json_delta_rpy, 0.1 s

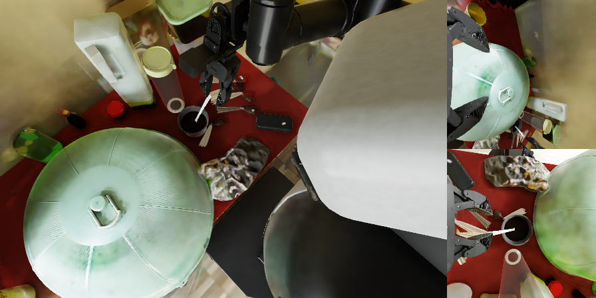R 422 -98 124, 2 26 -96, 100 3 2, 39. L 268 447 287, 75 -31 -58, -38 -93 1, 92. Camera 143 135 743, 22 -22 -95, -71 -71 0

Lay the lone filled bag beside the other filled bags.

{"right": {"position": {"x": -9.1, "y": -6.7, "z": -8.8}, "rotation": {"roll": 3.3, "pitch": -0.3, "yaw": -4.7}, "grip": 0.43}}
